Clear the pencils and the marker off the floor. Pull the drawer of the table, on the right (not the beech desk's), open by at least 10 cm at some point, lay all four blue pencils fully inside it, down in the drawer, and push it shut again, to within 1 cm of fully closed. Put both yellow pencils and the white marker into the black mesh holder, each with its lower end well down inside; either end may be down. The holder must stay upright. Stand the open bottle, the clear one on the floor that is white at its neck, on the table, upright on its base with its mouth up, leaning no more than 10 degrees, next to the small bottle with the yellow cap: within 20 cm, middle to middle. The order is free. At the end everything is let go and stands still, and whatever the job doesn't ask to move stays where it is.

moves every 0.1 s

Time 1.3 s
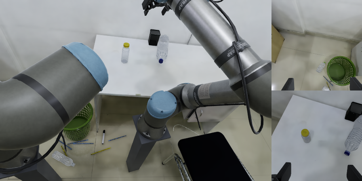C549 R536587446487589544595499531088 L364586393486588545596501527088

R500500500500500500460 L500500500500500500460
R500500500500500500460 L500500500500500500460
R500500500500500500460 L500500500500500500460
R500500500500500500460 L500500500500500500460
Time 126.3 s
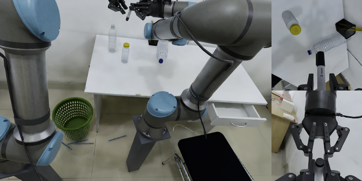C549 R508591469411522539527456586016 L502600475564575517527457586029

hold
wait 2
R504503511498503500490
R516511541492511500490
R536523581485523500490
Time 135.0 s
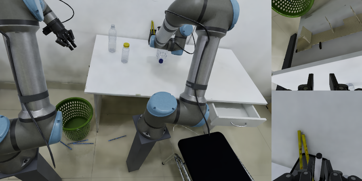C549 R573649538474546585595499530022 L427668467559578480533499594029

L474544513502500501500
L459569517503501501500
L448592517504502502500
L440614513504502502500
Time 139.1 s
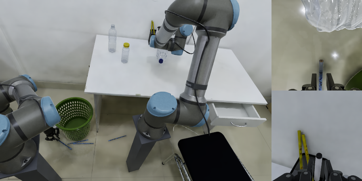C549 R573649538474546585595499530022 L384865398543588480549496587019

L501503500
L501503500498500501500
L501503500
L501502499498500501500
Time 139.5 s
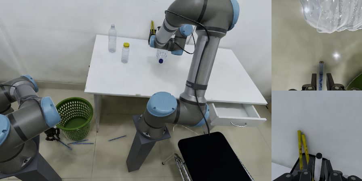C549 R573649538474546585595499530022 L384866398542588479549498587019

L501502499
L501502499
L501503500499500501500
L501503500
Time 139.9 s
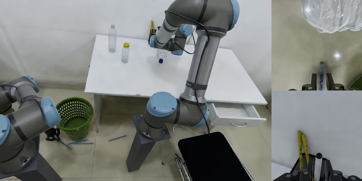C549 R573649538474546585595499530022 L384867397541588477549499587019

L501502500
L501502500
L501502500
L500502500500500500482
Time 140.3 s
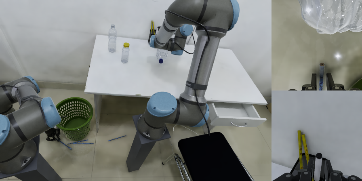C549 R573649538474546585595499530022 L385867397541588477549500587018

L500501500500500500482
L500500500500500500483
L500500500500500500495
L500500500500500500495
L500500500500500500495
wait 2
L500497500502500499495
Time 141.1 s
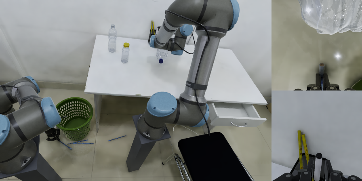C549 R573649538474546585595499530022 L385867397541588477549500587006

L500493500504500498495
L500489500507500496495
L498487502509500496495
L498487502509500495495
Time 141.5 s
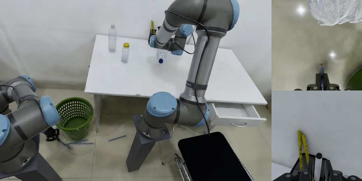C549 R573649538474546585595499530022 L385864396545588484549490587006

L498487502509500495495
L497491503506500497495
L498495502
L498498503
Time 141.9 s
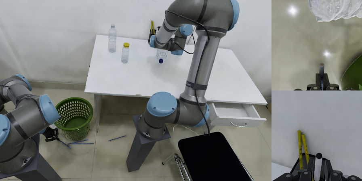C549 R573649538474546585595499530022 L385862397548587490548483586006

L498499502
L498499502
L498499502
L498499501
hold
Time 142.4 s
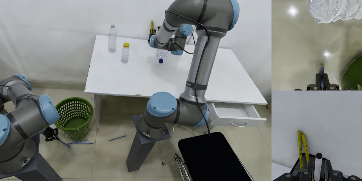C549 R573649538474546585595499530022 L385861397548587490548483586006

hold
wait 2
L495493503500500499495
L481473510502500496495
L462444519504500492495
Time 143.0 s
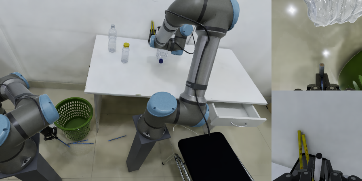C549 R573649538474546585595499530022 L381856399551586491548480586006

L445415523508500488495
L437394521510499486495
L436382513512498486495
L442380505513497487495
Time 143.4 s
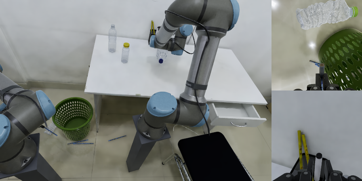C549 R573649538474546585595499530022 L359818406565576502542462583006

L453389498513497489495
L466409495511497491495
L480441496508498495495
L491473498504499498495
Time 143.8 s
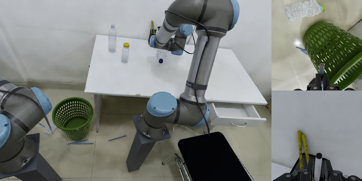C549 R573649538474546585595499530022 L347788404572568513535448578006

L498494500
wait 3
L499497505
L498487518500503500495
L496472539501506501495
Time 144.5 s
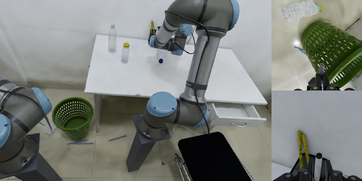C549 R573649538474546585595499530022 L347785408572568512536448577006

L498453563501510502495
L506434583502513502495
L521414599502515502495
L541396609503517503495
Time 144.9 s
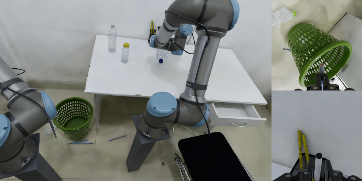C549 R573649538474546585595499530022 L351760438572570502549447569006

L533428572502511502495
L549416572502513502495
L574395575502515501495
L567406567503513501495
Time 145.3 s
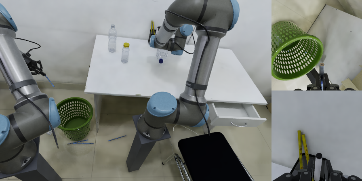C549 R573649538474546585595499530022 L373725466569571491562447557006

L581400555503513501495
L603384546503514500495
L594395541503513501495
L597397523503512500495
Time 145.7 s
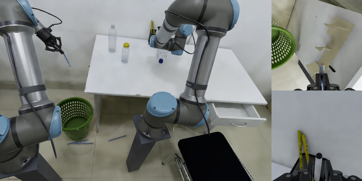C549 R573649538474546585595499530022 L403691481567572483570445546006

L609390508502514500495
L598401506502512500495
L590410491502510499495
L589412480502510499495
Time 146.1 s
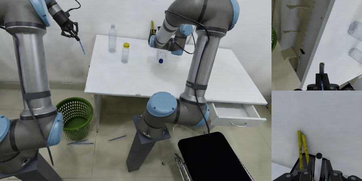C549 R573649538474546585595499530022 L439655481564572475576444534006

L578422483502509499495
L561438479502507500495
L549451479501506499495
L550450478501506499495
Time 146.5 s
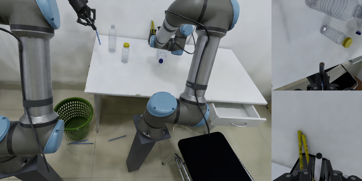C549 R573649538474546585595499530022 L463630473562572470578443525006

L521477490
L506494497
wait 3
R497498499
R489492495497498502500
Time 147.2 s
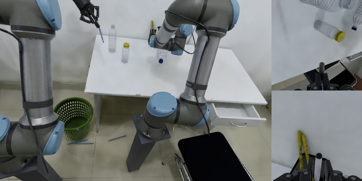C549 R573648538474546585595499530022 L466627471562572469578442523006

R476484488494497505500
R463476479490495507500
R453471470488494508500
R446466461485492509500
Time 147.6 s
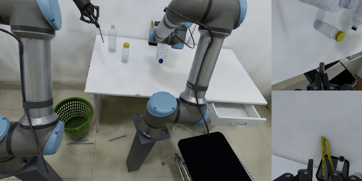C549 R562641532466552578593509534022 L466627471562572469578442523006

R442464451484492511500
R442463441482492511500
R444465433481493511500
R448467427480493510500
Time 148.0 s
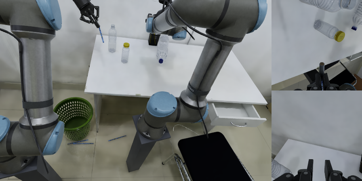C549 R539626509450563559586532539022 L466627471562572469578442523006

R453471425481494509500
R460476426482494508500
R467480432484495506500
R474485441486496505500
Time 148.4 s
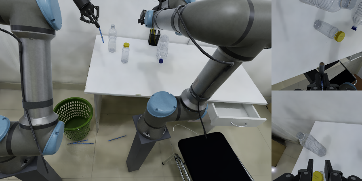C549 R525618483440569541580548536022 L466627471562572469578442523006

R481489454489497504500
R489495470493499503500
R495498486497499501500
R498501496
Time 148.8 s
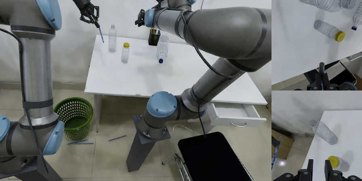C549 R521615473437570535578553533022 L466627471562572469578442523006

hold
hold
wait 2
R493501499498499500500
R475503493492497499500
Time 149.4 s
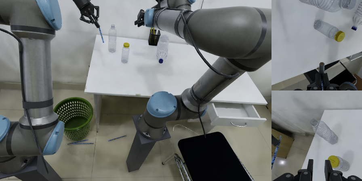C549 R519616473437570533577554533022 L466627471562572469578442523006

R451506483485494497500
R432508470479492494500
R424508459477490491500
R426506450476490489500
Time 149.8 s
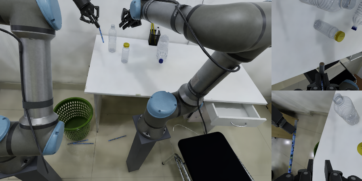C549 R496618462441580507579555527022 L466627471562572469578442523006

R435504448479490488500
R451503452483492488500
R470501467490495492500
R487500484495498496500
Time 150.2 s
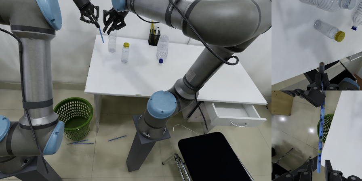C549 R479619447452586486583550524022 L466627471562572469578442523006

R497500496
hold
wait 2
R499505500
R497510499
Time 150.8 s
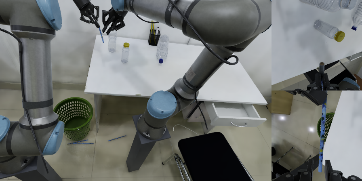C549 R479620446452586486583550524022 L466627471562572469578442523006

R496514499
R496514498
R496514498
R496514498
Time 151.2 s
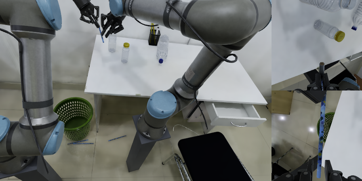C549 R477624446452586486583550524022 L466627471562572469578442523006

R495513498
R495513498
R495511498
R496509499
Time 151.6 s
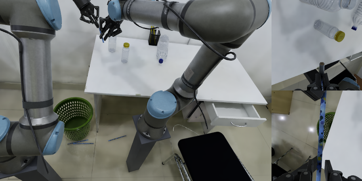C549 R475628445452586486583550524022 L466627471562572469578442523006

R498505500500500499478
R499503500500500499478
R500502500500500500479
R500500500500501500493
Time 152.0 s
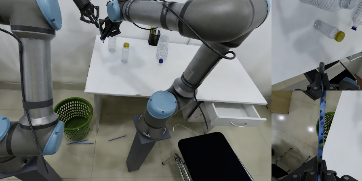C549 R475629445453587486583550524007 L466627471562572469578442523006

R500500500500500500493 L500500500500500500514
R501500500500500500493 L500500500500500500513
L500500500500500500513
hold
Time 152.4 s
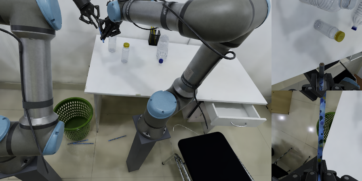C549 R475629445452587486583550524007 L466627471562572469578442523019

R500499500 L497495501
R500498500 L495492502
R500498500 L495492503
R500494500 L495492503
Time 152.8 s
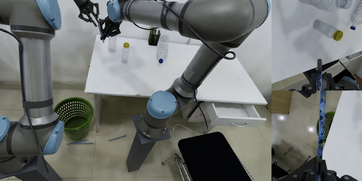C549 R475629445452587485583550524007 L465624472562572469578442523019

R500491500 L495490503
R500490500 L495489503
R500490500 L496490503
R500488500 L496489503
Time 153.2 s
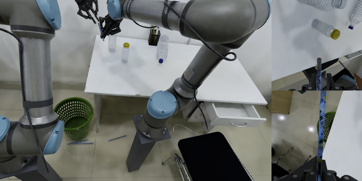C549 R475626445452587485583550524007 L464619472562572469578442523019

R500489501 L496490502
R499488501 L497489502
R500487501 L497489501
R500489500 L498491502
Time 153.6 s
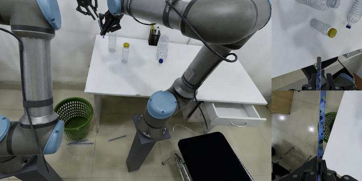C549 R475622445452587485583550524007 L463614473562572469578442523019

R500494500 L498498501
L499502501
L499502501
L499502501
L499502501
